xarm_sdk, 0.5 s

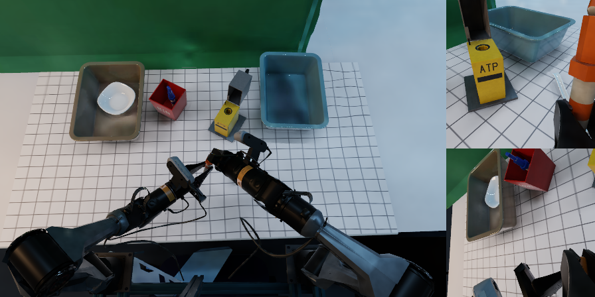R 287 -31 220, 62 51 -59, -9 -71 -70, 7. L 273 2 136, 60 -76 -26, -79 -62 0, 16. Camera 73 -32 878, 33 -2 -94, -3 -100 1
right.set_servo_cartesian([287.3, -30.6, 219.5, -130.1, -23.2, -32.1])
right.set_gripper_position(62)
left.set_servo_cartesian([273.1, 1.6, 136.2, -179.1, -74.7, -52.7])
left.set_gripper_position(133)

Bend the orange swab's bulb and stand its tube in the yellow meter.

right.set_servo_cartesian([287.0, -35.2, 217.3, -118.8, -15.3, -37.8])
right.set_gripper_position(0)
left.set_servo_cartesian([273.9, 1.0, 137.5, -178.6, -75.0, -53.3])
left.set_gripper_position(0)
